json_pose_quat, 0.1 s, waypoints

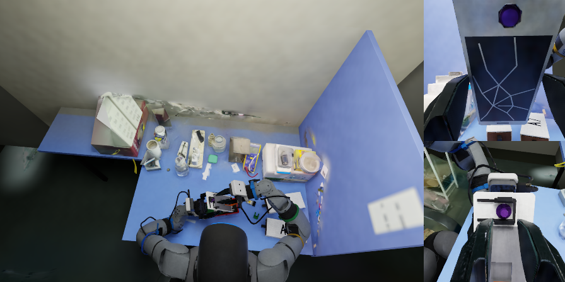R 210 18 255, -18 91 -36, 98 20 1, 21. L 209 25 196, 17 -83 53, -98 -20 0, 64. Camera 6 42 1026, 50 2 -87, 8 -100 2
{"right": {"position": [0.210, 0.018, 0.255], "rotation": [0.435, -0.522, -0.640, -0.360], "gripper": 0.021}, "left": {"position": [0.209, 0.025, 0.196], "rotation": [0.551, 0.376, -0.308, 0.678], "gripper": 0.064}}

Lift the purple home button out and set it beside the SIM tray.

{"right": {"position": [0.208, 0.026, 0.253], "rotation": [0.430, -0.521, -0.644, -0.359], "gripper": 0.022}, "left": {"position": [0.209, 0.026, 0.196], "rotation": [0.552, 0.377, -0.310, 0.676], "gripper": 0.052}}
